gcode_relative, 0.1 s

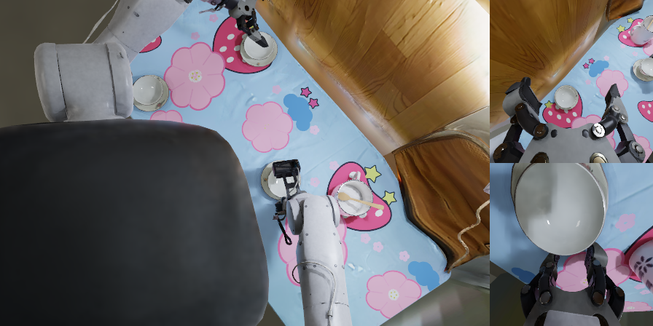R 325 27 16, -3 19 -98, 100 -4 -4, 51. L 352 457 230, 75 -29 -60, -37 -93 -1, 121. Camera 187 -7 1034, 3 17 -99, 98 -20 0

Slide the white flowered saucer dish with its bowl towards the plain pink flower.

T1 G91 G1 X0.9 Y16.5 Z-0.2 A0.2 B0.0 C0.7 S49.4
